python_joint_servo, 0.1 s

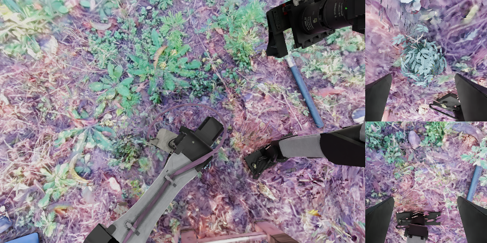R joints -12 89 117 -91 -5 -10, 278 -361 483, 45 0 -89, -2 -100 -1, 87. L joints -67 114 90 -69 -5 -107, 127 -41 258, 6 7 -100, 64 -77 -2, 87. Camera 145 -12 940, 16 -7 -99, -46 -89 -1
right.servo_j([-0.212, 1.561, 2.043, -1.595, -0.093, -0.170])
right.gripper.move(0.087)
left.servo_j([-1.173, 1.985, 1.563, -1.196, -0.079, -1.859])
left.gripper.move(0.087)

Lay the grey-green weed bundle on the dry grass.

left.servo_j([-1.175, 1.997, 1.512, -1.135, -0.078, -1.861])
